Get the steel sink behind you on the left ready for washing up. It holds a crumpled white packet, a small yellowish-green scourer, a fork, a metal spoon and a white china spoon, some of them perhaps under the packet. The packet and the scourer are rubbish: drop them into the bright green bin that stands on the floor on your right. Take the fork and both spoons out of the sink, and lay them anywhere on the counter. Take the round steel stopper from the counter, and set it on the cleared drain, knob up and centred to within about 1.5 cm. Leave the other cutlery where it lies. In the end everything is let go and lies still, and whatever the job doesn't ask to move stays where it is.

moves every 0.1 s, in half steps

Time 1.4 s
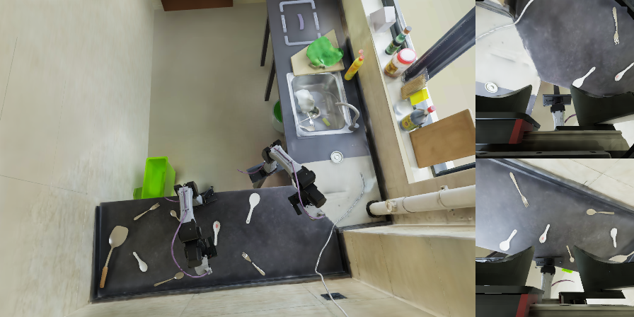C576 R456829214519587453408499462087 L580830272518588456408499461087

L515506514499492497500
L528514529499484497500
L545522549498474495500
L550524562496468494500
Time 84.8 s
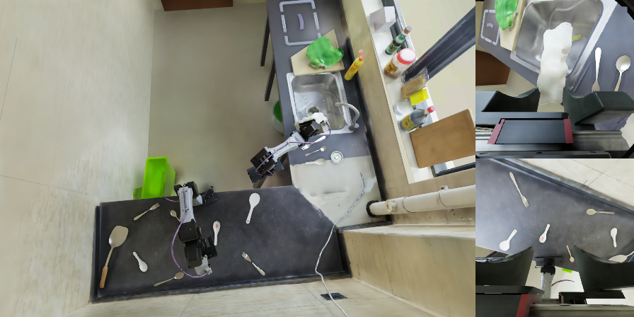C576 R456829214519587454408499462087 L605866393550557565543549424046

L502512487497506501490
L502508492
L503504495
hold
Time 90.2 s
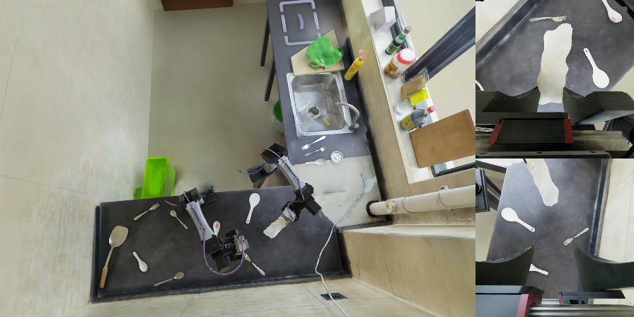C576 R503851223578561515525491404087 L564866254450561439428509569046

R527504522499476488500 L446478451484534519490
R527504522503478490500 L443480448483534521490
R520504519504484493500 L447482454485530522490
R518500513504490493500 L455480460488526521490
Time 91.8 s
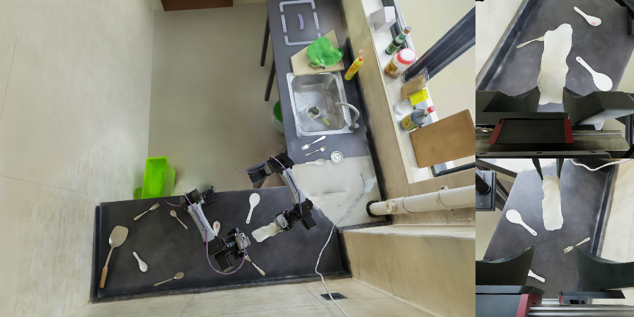C576 R506851226579556523534490407087 L553867243431556454451511586046

L482478487495504520490
L483480489495504520490
L486484493495502515490
L489486495495502511490
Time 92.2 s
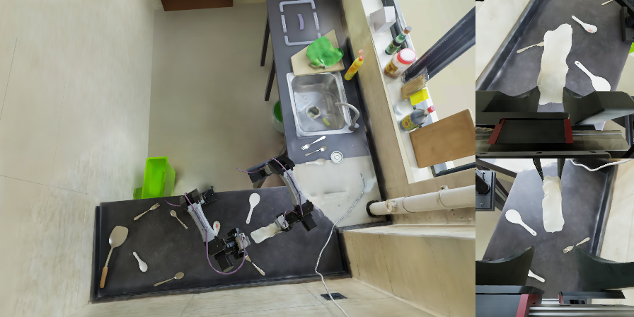C576 R506851226579556523534489407087 L551865242428551454451509587046

L493490496496500507490
L496494498
hold
hold
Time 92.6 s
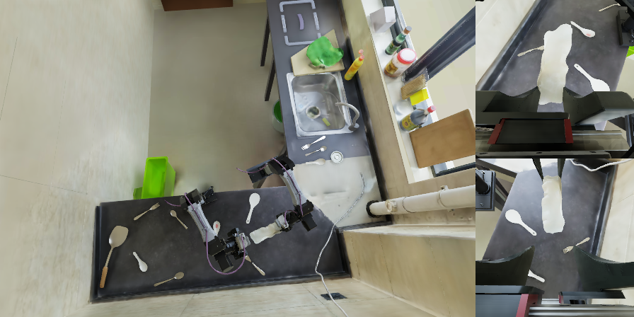C576 R506851226579556523534489407087 L550864242426549453451509587046

hold
hold
hold
hold
hold
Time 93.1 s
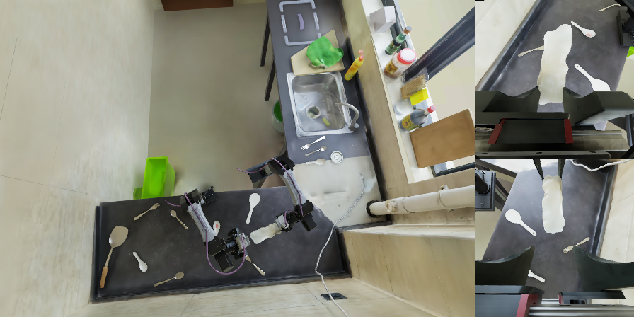C576 R506851226579556523534489407087 L550864241426548453451510587046

R520514505501500503500
R539528510504500502500
R555544525509500504500
R557556530514504509500
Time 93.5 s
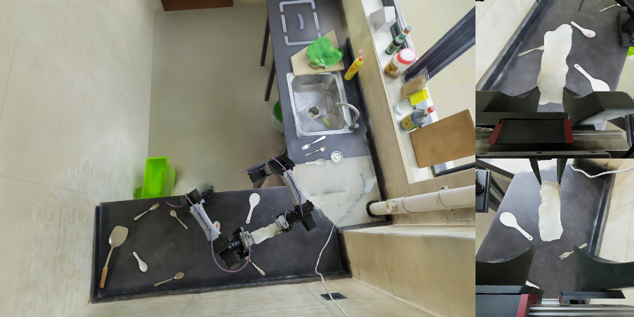C576 R515854227580555523537485408087 L550864241426548453451509587046

R535542524514506509500
R530540521513508511500
R531538515509508509500
R526534515509506509500
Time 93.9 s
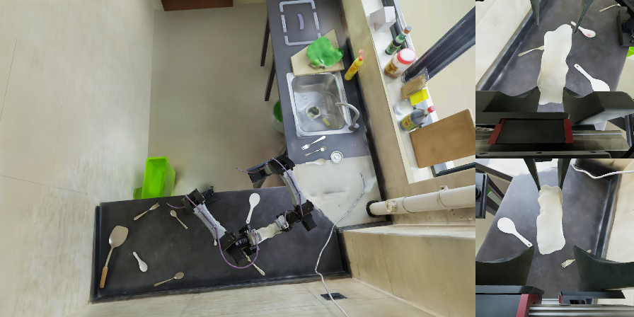C576 R522859230580555524536488408087 L550864241426548453451509587046

R520536514509506509500
R520532510506506505500
R519530511506504505500
R513526511505504507500
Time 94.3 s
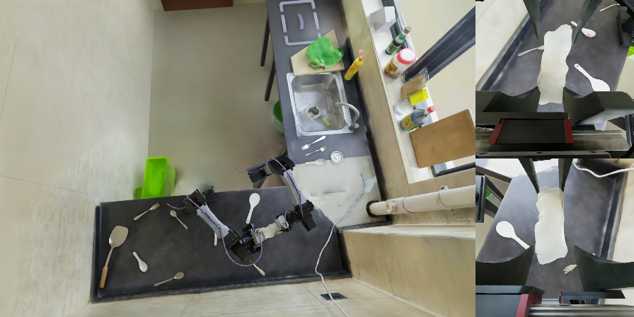C576 R527863232579556525536490407087 L550864241426549453451509587046

R509524509504504506500
R510520507503504504500
R508520506505504504500
R508520506504504506500
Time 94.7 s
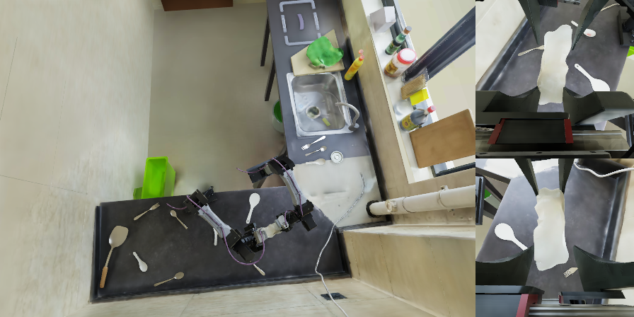C576 R529865232579556524535491407087 L550864241426549453451509587046

R508520506504502506500
R505520507
R503516504
R499510502
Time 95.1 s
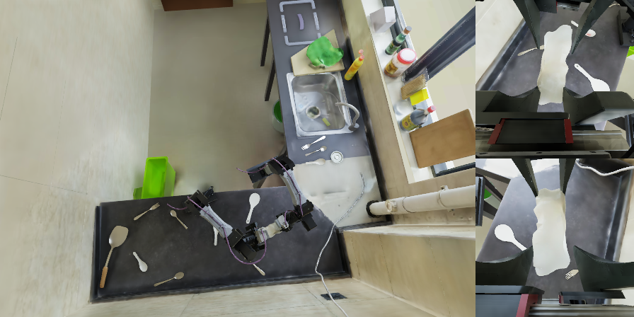C576 R531867233579556525535492407087 L550864242426549453451509587046

R497508501501504503460
R497508501501504503460
R495508502501502503460
R495506502501502503460
